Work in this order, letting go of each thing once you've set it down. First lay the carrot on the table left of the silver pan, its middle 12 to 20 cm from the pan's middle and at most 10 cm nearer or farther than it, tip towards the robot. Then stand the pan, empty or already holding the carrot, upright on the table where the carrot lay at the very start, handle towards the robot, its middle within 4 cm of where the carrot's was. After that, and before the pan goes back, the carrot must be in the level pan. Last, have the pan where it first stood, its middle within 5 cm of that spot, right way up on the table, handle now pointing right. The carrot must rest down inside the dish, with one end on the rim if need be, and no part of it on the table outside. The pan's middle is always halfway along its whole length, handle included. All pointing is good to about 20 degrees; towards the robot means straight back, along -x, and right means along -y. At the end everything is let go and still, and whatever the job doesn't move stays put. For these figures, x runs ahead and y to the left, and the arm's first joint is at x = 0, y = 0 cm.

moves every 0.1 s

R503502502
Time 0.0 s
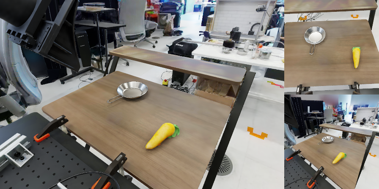C533 R461528327545569557578500438073

R510506506501501500500
R520514513501502499500
R534525520501503499500
R546540525500504500500
R555552526500504500500
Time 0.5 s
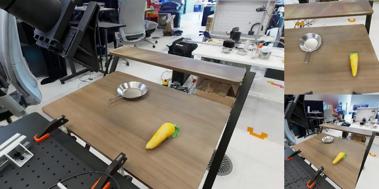C533 R472532333550566557575500434073

R558559524501504500500
R559565520502504499500
R558571515502503498500
R555575509502503498500
R551574504503503497500
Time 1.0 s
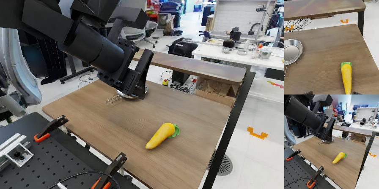C533 R496554338556563554569500428073

R545571499503502497500
R538565495503502497500
R530557493502501497500
R520549492
R510538494
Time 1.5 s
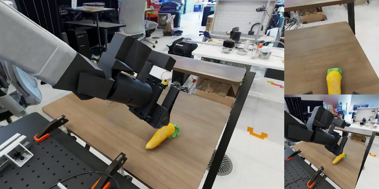C533 R511572336562558553565500424073

R501530495
R495526495499498502500
R492526494498498503500
R490530492496499505500
R490530491496499506500
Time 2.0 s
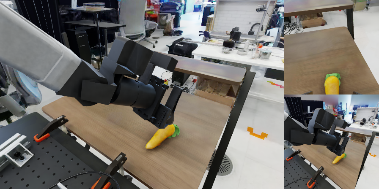C533 R513571337564553555565500424073

R490531491495499506500
R490528492496499506500
R493520493497499504500
R497509496
hold
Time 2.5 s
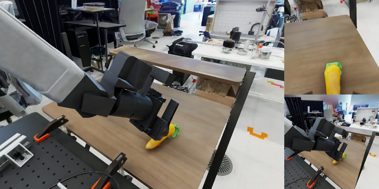C533 R510579335560559554566500425073

R501497501
R501497502
R501497502
R501497502
R501497502
R501497502
R501497501
R501497501
R501497501
R505505504499499500490
R509513507499498501490
R514519512499497501500
R516520514499497501500
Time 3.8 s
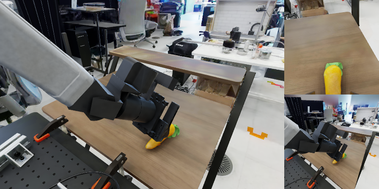C533 R512584336558561554567501426064

R516515514
R513505510
R512501510
R511501509
R511503510
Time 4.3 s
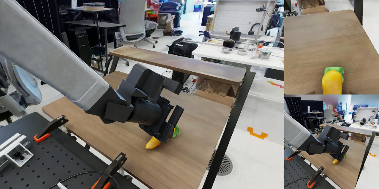C533 R515588339558561554568500427063

R509505508
R508505508
R508504509
R508502509
R507501508
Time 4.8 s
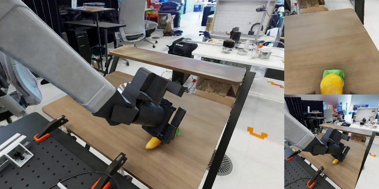C533 R517591340558561554568500427063

R507501507
R506500506
R506500505
R504499504
R504499504
R504499505
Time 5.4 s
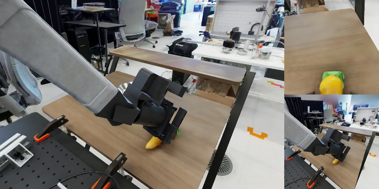C533 R518591341558561554568500427063

R504499505
R504499504
R502500502
hold
hold
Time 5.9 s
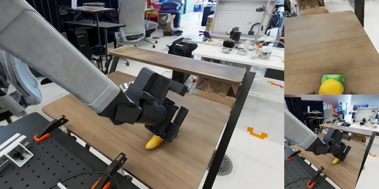C533 R519591342558560554568500427063

hold
R500500500500500501460
R500500500500500501460
R500500499500500501466
R498501499499500501485
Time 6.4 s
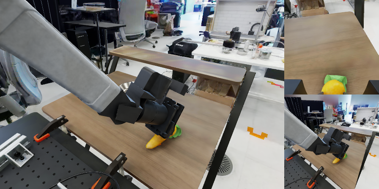C533 R520590342558560555568500427029

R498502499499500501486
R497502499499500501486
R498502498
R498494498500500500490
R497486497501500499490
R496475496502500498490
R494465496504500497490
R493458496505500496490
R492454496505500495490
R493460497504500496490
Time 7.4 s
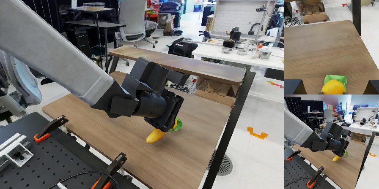C533 R519582342561556557568500427029

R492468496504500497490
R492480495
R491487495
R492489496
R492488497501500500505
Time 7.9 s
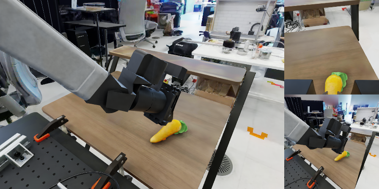C533 R519578342562554557568499427015

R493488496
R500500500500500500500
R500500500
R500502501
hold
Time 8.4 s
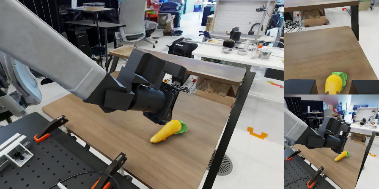C533 R519578342562554557568499427013

R500502500500500500540
R501502500500500500540
R501502500500500500537
R500502501500500500516
R500502501500500500505
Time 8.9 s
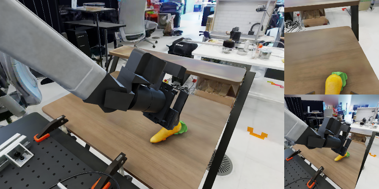C533 R519578342562554557568499427064

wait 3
R504510503498503503500
R508519506496507506500
R512526507494510508500
R510531505492511510500
R505531502491511510500
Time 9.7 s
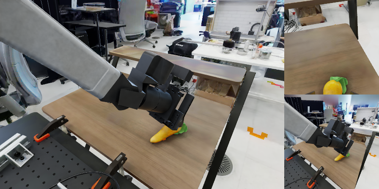C533 R523582345562558553564501423064

R501524499492509508500
R501521497493508507500
R501519497494507506500
R503518499494507505500
R502517499494506504500
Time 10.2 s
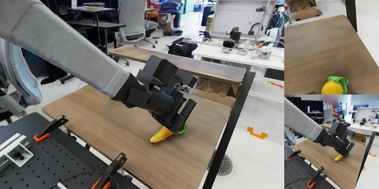C533 R525587346562563547559502419064

R501516499495505503500
R500516499496504503500
R501514499496503502500
R501513500496503502500
R502512500496503501500
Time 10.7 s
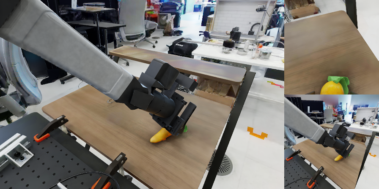C533 R525590346561565545558502419064

R501509500497502501500
R500508499497502501500
R500507499497502501500
R500507500497502501500
R500507499497502501500
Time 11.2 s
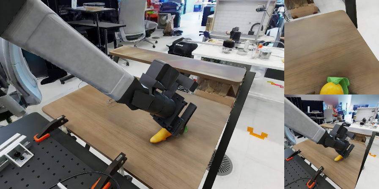C533 R526591346562565545558501418064

R499507499497502501500
R498505498498502501500
R499503499
hold
hold
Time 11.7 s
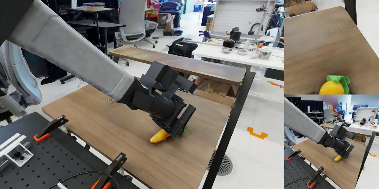C533 R525593346562567542556500417064

hold
hold
hold
R500500500500499500460
R500500500500499500460
R500500500500499500465
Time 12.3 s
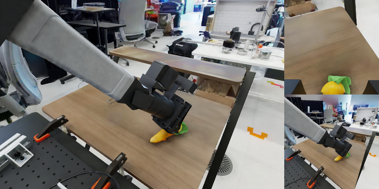C533 R525593346562566542556500417030

R500500500500499500484
R500500500500499500485
R500500500500499500485
R500500500500500500485
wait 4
R499492500501500499490
R499484499
R498473498502500497490
R497463498503500495490
R496455497504500494490
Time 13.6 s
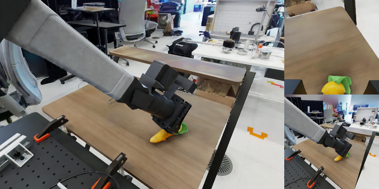C533 R525591345562566542556500417030

R496449497505500493490
R498451498505500493490
R497458498504500494490
R496470497503500496490
R495479496502500497490
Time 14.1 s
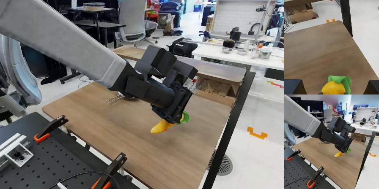C533 R525581346565562544556500417030

R495483496
R496483497
R497481498502500497490
R498480498502500497490
R499480499502500497490
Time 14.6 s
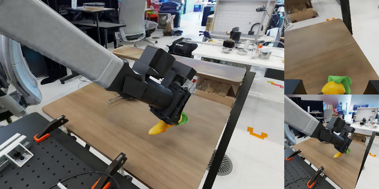C533 R524581345565562544556500417030

R501483501502500497490
R501490501
hold
R499505499
R499505499
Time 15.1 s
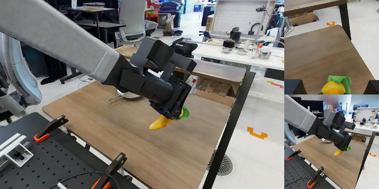C533 R524577345566560545556500417030

R500503500
R501501501
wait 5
R493499509500499500490
R484497516500498500490
R475494524499497500490
R469492529499496501490
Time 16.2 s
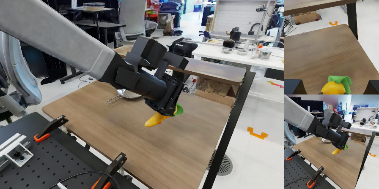C533 R519577351565560547559499420030

R467489528499497501490
R467487524500498502490
R468485521499500502490
R469484521499500502490
R468485522499500503490
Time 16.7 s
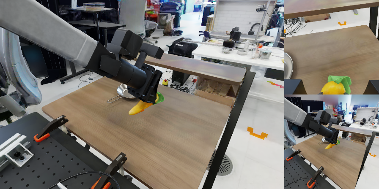C533 R506576363561561551566498424030

R469486523499500503490
R470484524500500502490
R472483526501500501490
R472485526500500501490
R471488527500500502490
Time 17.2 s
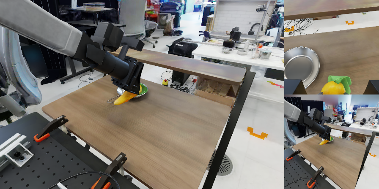C533 R492573375557562554570498429030

R471491527500500502490
R471498525499500503490
R470505523497500504490
R470511523495500504490
R470517523494500504490
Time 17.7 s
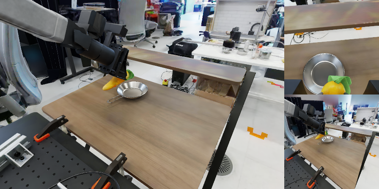C533 R480566389555559560574500433030

R469521522493500505490
R468523520493500505490
R469521520493500505490
R469519521493500504490
R469518522494500504490
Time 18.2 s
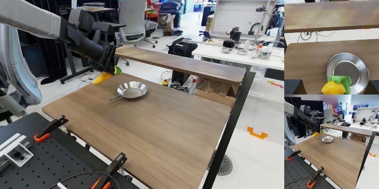C533 R467567402550560562577500437030

R469519521494500504490
R469521520493500504490
R471527519492500503490
R472532518492500503490
R475543514492500503490
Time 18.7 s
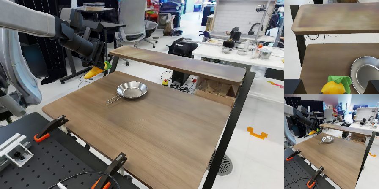C533 R454569415547560565581501441030

R480550511491500503490
R489544503492501503490
R496543499493501503490
R500538497494502503490
R501536500496501502490
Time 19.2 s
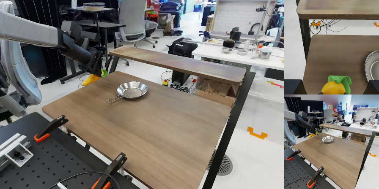C533 R449580418544564562582499443030

R501533501497501502490
R501530501497501502490
R501525503
R501522504
R501521505
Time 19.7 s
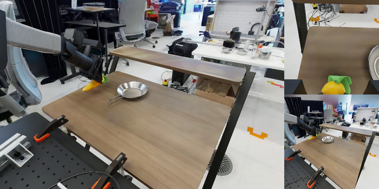C533 R449587417544567560582498443030

R501520505
R502520506
R502520506
R502518506
R501515505
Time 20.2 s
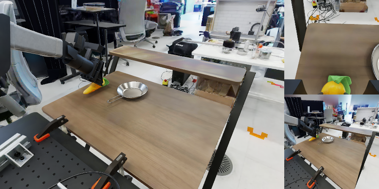C533 R449590417544567560582497443030

R501512505
R502510505
R501510505
R501510504502501501530
R501510503501501501530
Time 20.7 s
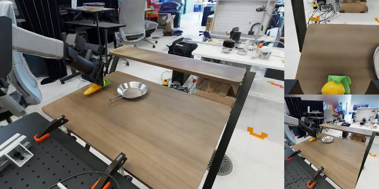C533 R449591419544566561582498443045

R501508501500501501524
R501505500
hold
hold
R501498499
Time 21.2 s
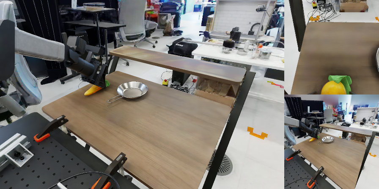C533 R449593419544566560581499442058

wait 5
R498490496
R496480493
R494468488
R494456483498501501500
R499447478498502502500
R504442476498502503500
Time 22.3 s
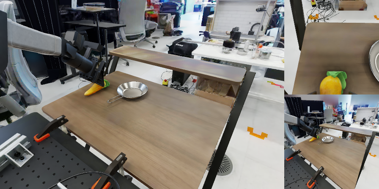C533 R449587416544568559581499441058

R512453468496502504500
R518469462494502504500
R527486456492503505500
R531496454491503506500
R529497456491501506500
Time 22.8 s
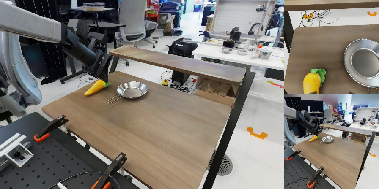C533 R458579405544572553577499437058

R525493459492500506500
R521488464494499505500
R517486468496498504500
R513486473497497503500
R509489476497497503500
